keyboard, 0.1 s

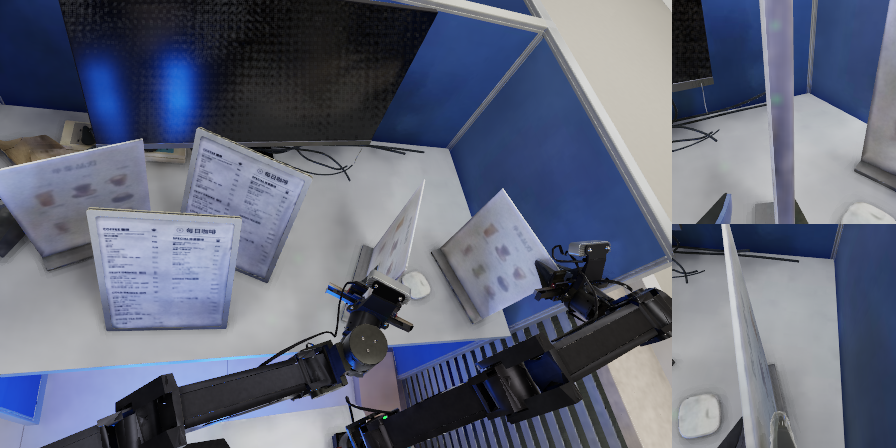R 617 599 351, -20 51 84, 97 -3 25, 13. L 304 685 325, 38 2 93, 93 -2 -38, 26. Camera 878, 25 82 51, 96 -30 0

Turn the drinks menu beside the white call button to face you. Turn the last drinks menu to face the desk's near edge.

R> x13 L> x26
